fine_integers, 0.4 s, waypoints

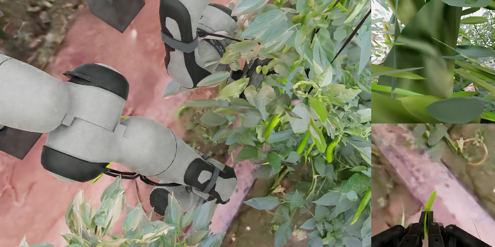R 551 -68 0, 22 39 -90, 82 -57 -5, 7. L 662 146 490, 99 4 11, 8 -91 -41, 9. Camera 566 -231 1431, -13 19 -97, 82 57 0
55101,-6795,14,-25153,-13066,-5568,667,66165,14587,48996,-18591,3608,-20553,907

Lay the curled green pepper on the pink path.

53357,-9846,646,-25282,-14931,-3803,43,66647,15124,49025,-18915,3693,-20437,22
